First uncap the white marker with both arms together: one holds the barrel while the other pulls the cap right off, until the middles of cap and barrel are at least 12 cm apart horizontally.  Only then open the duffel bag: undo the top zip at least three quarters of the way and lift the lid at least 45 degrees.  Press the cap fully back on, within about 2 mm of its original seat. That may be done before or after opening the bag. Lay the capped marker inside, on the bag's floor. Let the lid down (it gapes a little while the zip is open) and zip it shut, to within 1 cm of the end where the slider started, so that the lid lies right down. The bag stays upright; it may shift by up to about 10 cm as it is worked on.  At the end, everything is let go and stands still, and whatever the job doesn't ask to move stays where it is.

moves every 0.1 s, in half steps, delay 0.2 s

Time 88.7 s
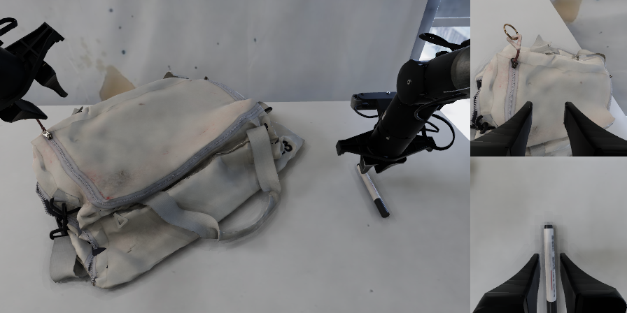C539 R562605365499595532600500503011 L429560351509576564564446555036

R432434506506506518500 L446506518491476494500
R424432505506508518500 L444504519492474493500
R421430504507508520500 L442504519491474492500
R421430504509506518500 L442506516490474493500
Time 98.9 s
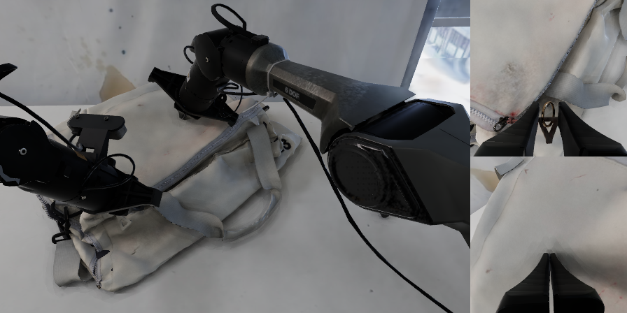C539 R473585382462575555585551489000 L460593332525583549594491469022

R496482501 L538492534506518508517
R497486500 L521496514504512505517
R497490500 L510498503502506503513
R497496500
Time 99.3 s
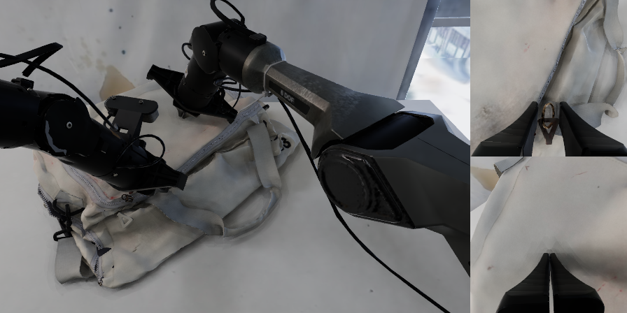C539 R473584383463577553586549488000 L467591340527583549591495459030

R497496500
R497494500
R497494500
R498462497504500505538 L488472487
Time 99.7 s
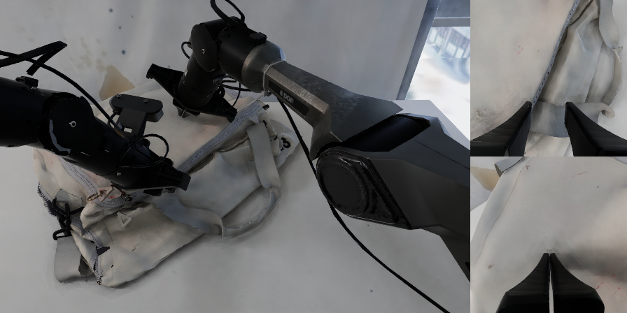C539 R473584382463577553586549488000 L468591340527583549590496457037

R501428494509500508538 L475442474500498500500
R511424474499504508527 L461430492497490502463
R518430457487508510508 L449434518494484505463
R518454457484510509500 L454452529494484505478
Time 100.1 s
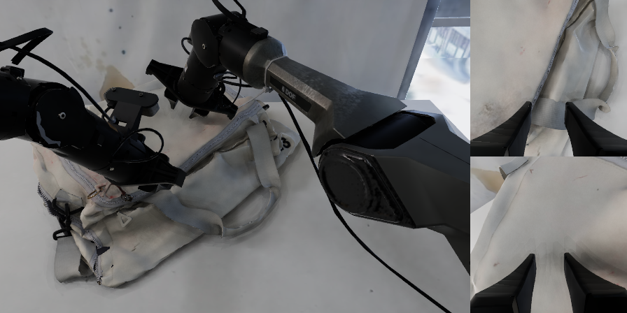C539 R474580382463576553586550489034 L467587338527583549590496457030

R522480449480512510500 L454460539494484505500
R527494442480514513500 L454468549494482505500
R528496437480516517500 L450472560492480506500
R517488462489512516500 L464482539494484505500
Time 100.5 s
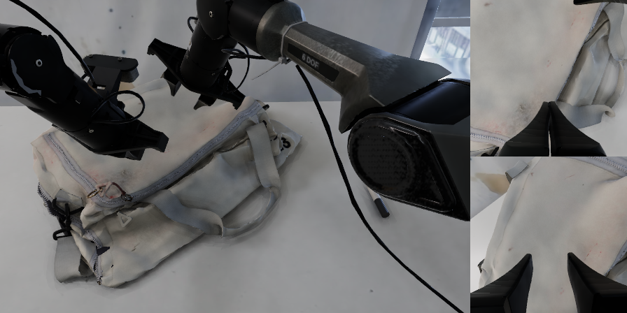C539 R477573374464579549583551479038 L460578344520585549594498465000

R517484462492512516500 L467486542492488503500
R524484455489514516500 L464488552494488502500
R529488446486516518500 L458486564494488502500
R521488442484518519500 L461492572497492502500
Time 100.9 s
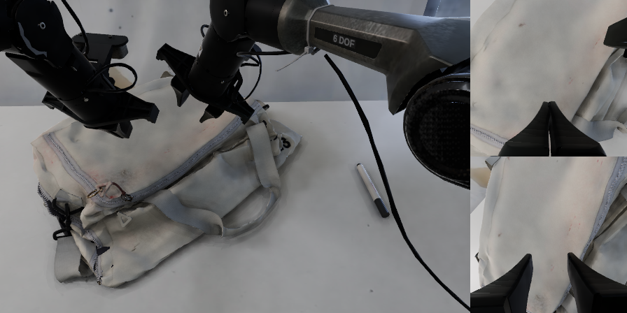C539 R481574365462581545579553469038 L454574353514587548596500473000

R512490439483518520500 L466498575
R505490446486516518500 L474502565
R476496445488514517500 L482518543
R452500446489512516500 L490530527
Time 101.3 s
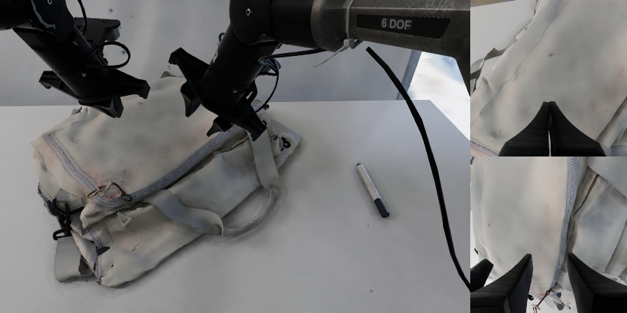C539 R485573355460583540571555457038 L447573366509588547597501478000

R443502448490510513500 L496534518
R438502447490510513500 L500518513
R436504448491510512500 L502504509
R437504452491510512500 L504496505
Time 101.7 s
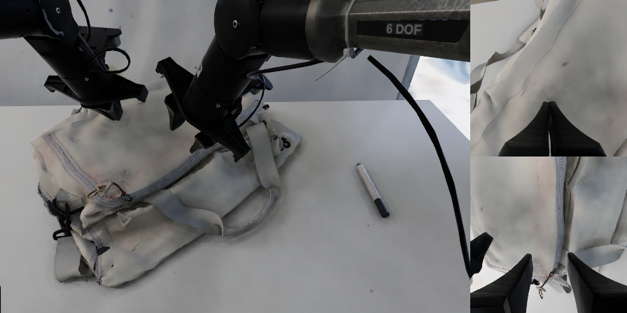C539 R478574345457583537564556448038 L445579371509589545597502477000

R437506452490510510500 L504494505
R437510452490510510500 L502496503
R439510458492510509500 L502496503
R455506474496508508500 L502496503
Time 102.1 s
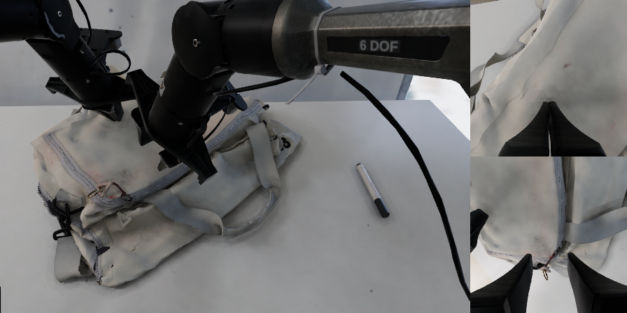C539 R468575336455583534558556441038 L445579372509589545597502477000

R462502479498506507500 L502494503
R465500484498504507500 L502494503
R468500484496504505500 L502496503
R469500486496504505500 L502496503
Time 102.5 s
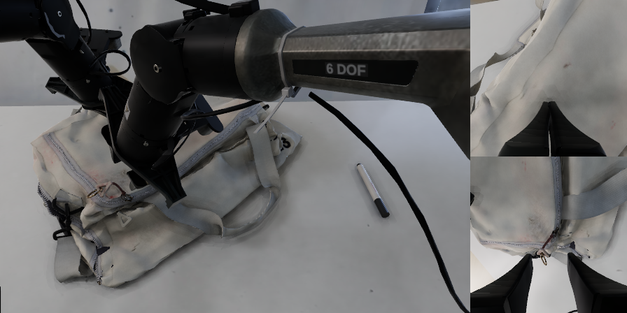C539 R461577330455583533555555437038 L445579372509589545597502477000

R473500488498504504500 L502496503
R479502488 L502494503
R483502490498502504500 L502494503
R483502490 L502496503
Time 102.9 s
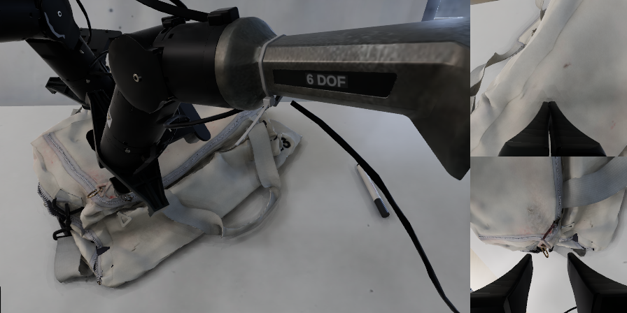C539 R457578327454582532552555435038 L445579372509589545597502477000

R481500492498502504500 L502496503
R481500494 L502496503
R485498496 L501496502
R490498500 L501496502
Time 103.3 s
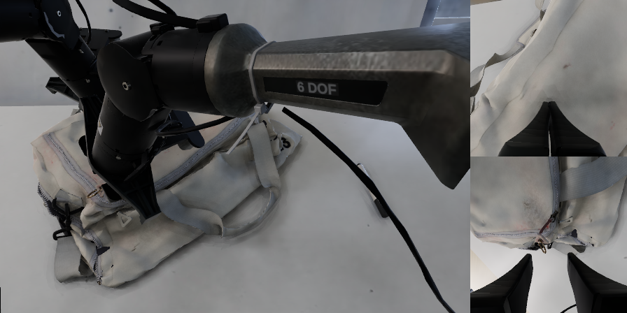C539 R455578325453583532551554433038 L445579372510588546597501477000

R494498502 L501496502
R495498504
R495498504
R494498502
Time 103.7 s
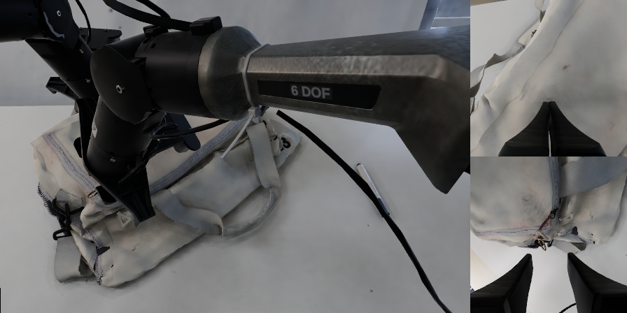C539 R454579325453583532551554433038 L445579372510588546597501477000

R494498502
R495498504
R495498504
R494498502
R494498502
R495498504
R495496504
R480514513496508505500 L500510500
R462530523492516509500 L500522500
R456542528490518510500 L499530496
R454544529493514508500 L497534490
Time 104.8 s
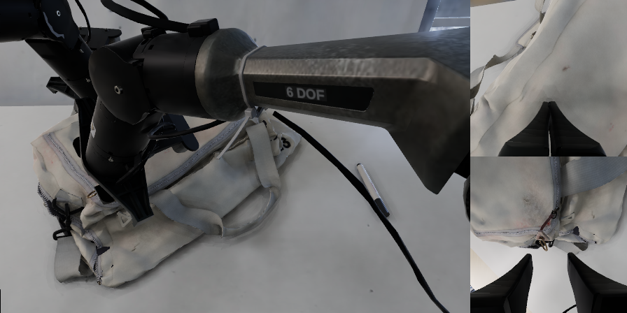C539 R453580326453582532549554431038 L445579372510588547597500478000

R461536524498506504500 L499530488
R467528520 L499524488
R474524515 L499526488
R475524514 L498528487494500502500
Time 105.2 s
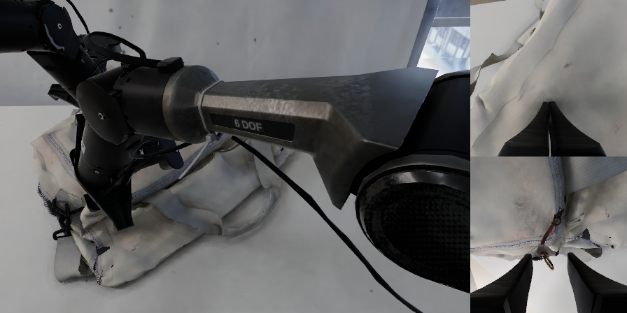C539 R447588330454583532542552426038 L445582372511587548597500478000

R483514510 L499524488494500502500
R488504507 L499522488491500502500
R491496504502500503462 L499526488491500502500
R492494503504500505462 L498528487491500502500
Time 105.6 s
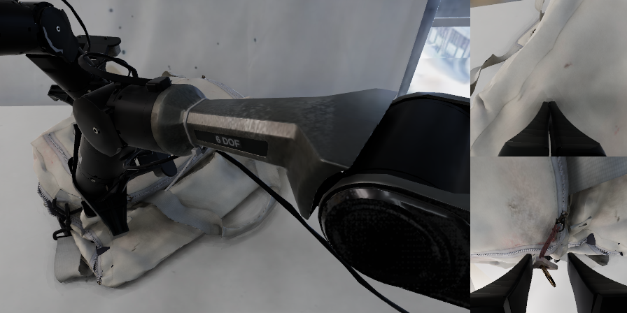C539 R444592331454583531542551425038 L445582372511586550597500478000

R492496503502500503477 L499524488491500502500
R494496502502500503480 L499522488491500502500
R496498501501500502480 L499524488491500502500
R496498501501500502480 L498528487491500502500
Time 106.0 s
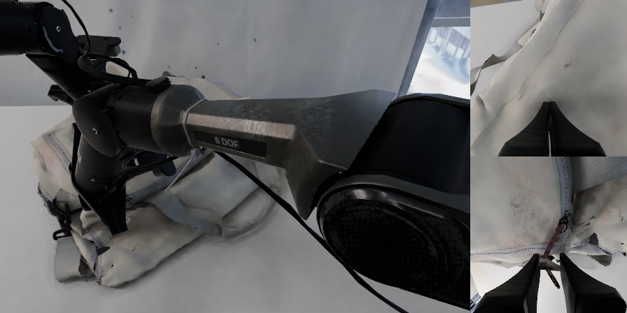C539 R444592332454583532542552426021 L445582372511586550597500478000

R510488497500502503490 L499524488491500502500
R525480494 L499522488491500502500
R537474492496506505490 L499524488491500502500
R540466493495508506490 L498526487491500502500
R542466503498506507490 L499524488491500502500
